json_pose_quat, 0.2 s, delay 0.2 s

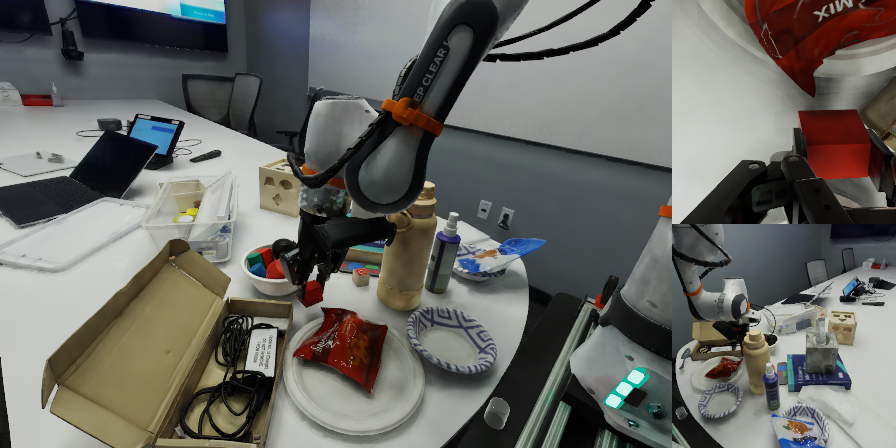R 451 216 60, 4 9 -100, 11 99 9, 40. Camera 81 547 444, 62 -65 -44, -69 -72 8
{"arm": {"position": [0.451, 0.216, 0.060], "rotation": [0.015, 0.054, 0.997, 0.045], "gripper": 0.040}}

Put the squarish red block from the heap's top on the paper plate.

{"arm": {"position": [0.406, 0.228, 0.128], "rotation": [-0.020, -0.043, 0.999, 0.000], "gripper": 0.000}}
